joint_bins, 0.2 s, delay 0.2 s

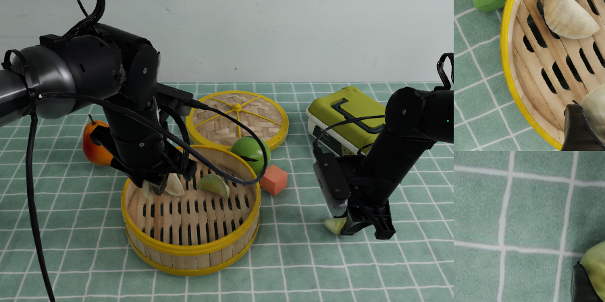R joints 12 116 -79 14 54 -92, 380 -172 19, 1 20 -98, 99 11 3, 24. L joints -27 109 -92 5 65 -3, 389 123 111, 19 0 -98, -42 -91 -8, 24. Camera 11 27 510, 74 -2 -67, -2 -100 1

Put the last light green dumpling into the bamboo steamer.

126 119 116 126 149 131 29 128 135 134 129 119 126 27
